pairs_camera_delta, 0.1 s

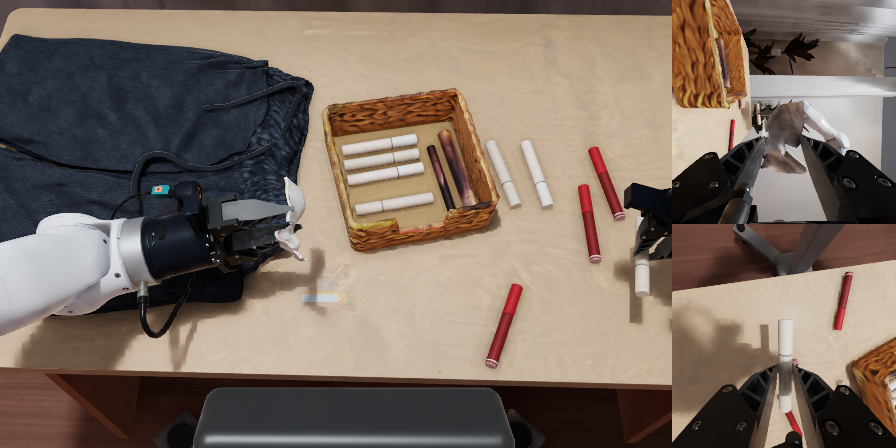R 358 33 844, -21 50 84, -95 -31 -5, 14. L -51 1 796, 98 -19 -6, -14 -47 -87, 38. Camera 851, -1 -48 -88

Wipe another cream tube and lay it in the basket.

R: position x=-30 y=-11 z=-14 rotation rx=-1.4 ry=-1.7 rz=+5.0 grip=-14 | L: position x=+0 y=+0 z=+0 rotation rx=+0.0 ry=-0.1 rz=+0.0 grip=-38
